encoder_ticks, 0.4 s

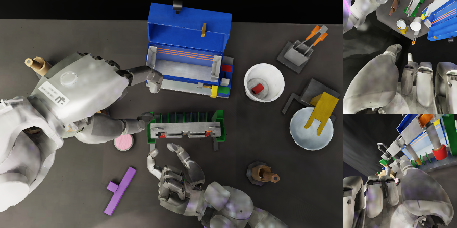R joints 12 -33 31 96 70 0 -21, 344 37 106, 87 38 32, 40 -91 -1, 22, tips -51 -71 198, -48 -100 197, -29 -70 100, -9 -76 95, 9 -85 85. L joints 125 -67 -25 126 -59 5 -16, 398 50 389, 4 -58 -82, 97 -18 18, 30, tips -47 77 194, -44 114 194, -23 78 97, -4 79 91, 17 85 83. Camera 302 11 866, 16 1 -99, 4 -100 -1
2181,1669,2397,3141,2850,2051,1812,22,-51,-71,198,-48,-100,197,-29,-70,100,-9,-76,95,9,-85,85,3475,1286,1767,3479,1372,2104,1871,30,-47,77,194,-44,114,194,-23,78,97,-4,79,91,17,85,83

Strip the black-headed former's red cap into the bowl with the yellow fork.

2180,1689,2403,3132,2849,2062,1834,24,-51,-72,198,-48,-99,197,-29,-70,100,-9,-76,95,8,-85,85,3475,1286,1767,3479,1372,2104,1871,32,-47,77,194,-44,114,194,-23,78,97,-4,79,91,17,85,83
